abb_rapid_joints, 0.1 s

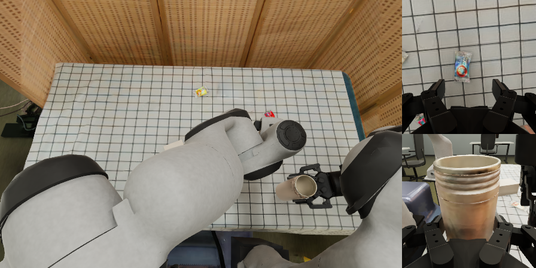R joints 6 22 -52 -141 41 78 138, 251 -316 148, -14 94 -30, 99 15 0, 63. L joints -54 20 2 -123 9 149 -102, 374 -214 102, 14 -2 -99, -6 -100 1, 68. Camera 149 -17 863, 36 1 -93, 5 -100 1
T_ROB_R: MoveAbsJ [5.9,22.4,-51.8,-140.5,41.3,77.5,137.5], vmax, fine, tool0;
T_ROB_R: g_MoveTo 62.9;
T_ROB_L: MoveAbsJ [-54.5,19.8,2.2,-123.4,9.3,149.1,-101.7], vmax, fine, tool0;
T_ROB_L: g_MoveTo 68.1;

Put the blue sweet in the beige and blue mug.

T_ROB_R: g_MoveTo 22.9;
T_ROB_L: MoveAbsJ [-61.1,22.9,9.4,-127.7,21.7,159.9,-112.4], vmax, fine, tool0;
T_ROB_L: g_MoveTo 67.7;
